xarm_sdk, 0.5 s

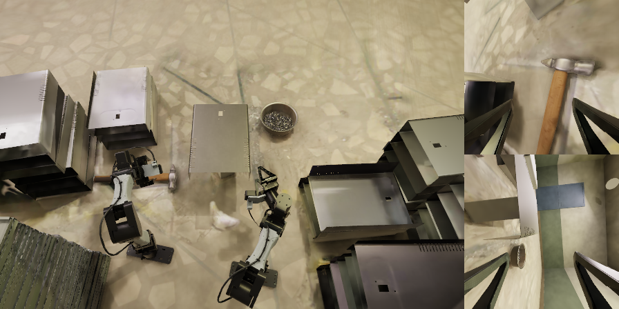R 324 -180 275, 79 61 -2, 6 -5 100, 97. L 334 318 126, 63 -20 -75, -75 -43 -50, 88. Camera -258 -193 1364, 52 11 -85, 21 -98 0
right.set_servo_cartesian([323.6, -179.8, 275.3, 91.1, -4.3, 127.4])
right.set_gripper_position(839)
left.set_servo_cartesian([333.6, 318.3, 125.5, -146.3, -24.9, -75.6])
left.set_gripper_position(761)

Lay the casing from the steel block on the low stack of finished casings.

right.set_servo_cartesian([322.1, -219.0, 349.8, 90.4, -0.7, 124.0])
right.set_gripper_position(850)
left.set_servo_cartesian([260.8, 216.8, 164.9, -144.3, -18.0, -75.2])
left.set_gripper_position(765)
